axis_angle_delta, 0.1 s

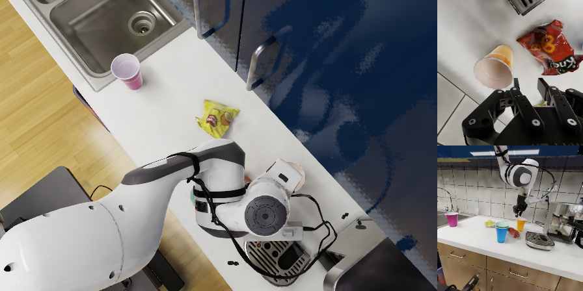R 626 -212 168, 31 12 -94, -77 62 -17, 36. Camera 446 -221 1029, 17 20 -96, 75 -66 0

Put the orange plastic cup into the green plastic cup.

position: 1.5 -0.8 -0.2; rotation: 0.18 -0.92 0.36 2.8; gripper: 3.6
